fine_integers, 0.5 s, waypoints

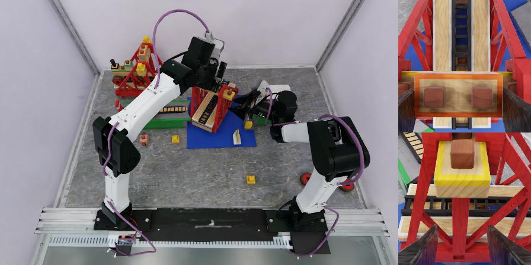R 403 -100 158, 46 89 0, 89 -46 -1, 40. L 446 -9 240, 69 -36 -63, -46 -89 0, 63. Camera -110 4 850, 49 3 -87, 1 -100 -3
40333,-9994,15803,-15546,-9407,-15436,3964,44605,-934,24032,25909,-6333,12263,6321

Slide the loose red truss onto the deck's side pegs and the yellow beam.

40335,-9994,15798,-15546,-9407,-15436,3972,44620,-970,24104,25909,-6332,12263,7923
